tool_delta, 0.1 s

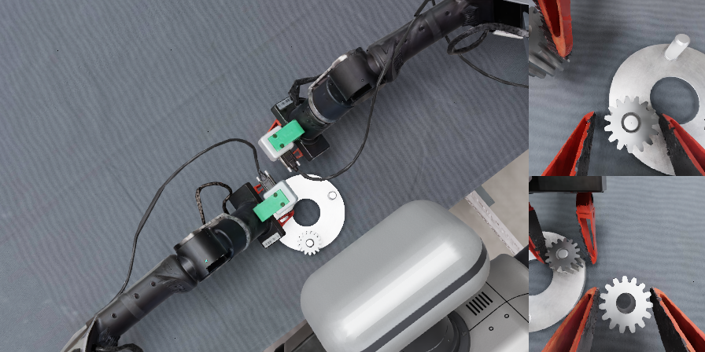R 28 1282 128, -51 77 -37, -60 -1 80, 42. L 25 1321 37, 51 76 39, 60 1 -80, 58. Camera 1344, 0 100 6, 100 0 0

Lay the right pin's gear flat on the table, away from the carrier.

R510517503500502499486 L500500500500500500501
